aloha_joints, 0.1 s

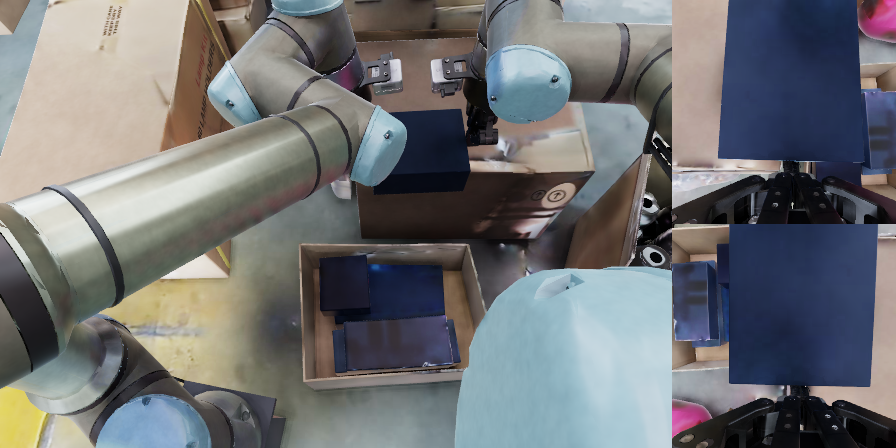R joints 92 -77 104 -116 -89 82, 533 -94 442, -1 2 -100, 98 18 -1, 2. L joints 61 -83 114 -129 -99 -130, 500 84 438, 3 -19 -98, -98 -19 1, 0. Camera 81 -4 1058, 39 16 -91, 18 -98 -9
[1.069, -1.441, 1.993, -2.251, -1.722, -2.261, 0.00, 1.600, -1.350, 1.820, -2.033, -1.559, 1.433, 0.02]

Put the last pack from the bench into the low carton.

[0.951, -1.559, 2.159, -2.330, -1.708, -2.389, 0.00, 1.567, -1.483, 2.012, -2.092, -1.553, 1.378, 0.02]
